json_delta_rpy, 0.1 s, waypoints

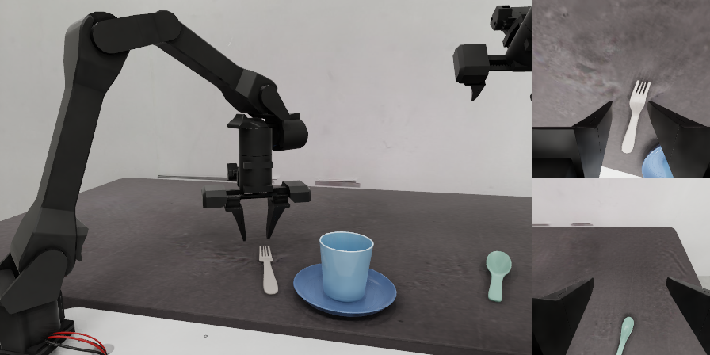R 358 -310 295, 78 0 -63, 0 -100 0, 86. L 277 94 50, 0 0 -100, 41 -91 0, 40. Camera -333 -52 289, 96 20 -21, 20 -98 0

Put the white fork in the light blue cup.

{"right": {"position": {"x": 0.0, "y": 0.0, "z": 0.5}, "rotation": {"roll": 0.1, "pitch": -0.1, "yaw": 0.0}}, "left": {"position": {"x": 1.3, "y": -1.0, "z": -0.1}, "rotation": {"roll": -0.7, "pitch": -0.3, "yaw": -0.6}, "grip": 0.49}}
